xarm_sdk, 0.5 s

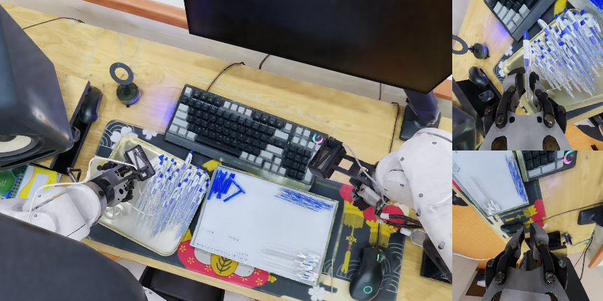R 409 -322 189, 2 8 -100, 96 -29 0, 10. L 319 149 84, 60 -16 -79, -62 -72 -32, 8. Camera 205 -112 958, 25 8 -96, 31 -95 0
right.set_servo_cartesian([408.8, -321.8, 188.6, -180.0, -4.7, 72.9])
right.set_gripper_position(68)
left.set_servo_cartesian([319.3, 149.0, 84.1, -157.8, -31.9, -53.0])
left.set_gripper_position(57)

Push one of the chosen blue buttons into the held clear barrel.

right.set_servo_cartesian([409.0, -321.1, 189.3, -180.1, -5.0, 72.9])
right.set_gripper_position(71)
left.set_servo_cartesian([296.5, 168.2, 42.3, -176.7, -23.6, -23.9])
left.set_gripper_position(0)
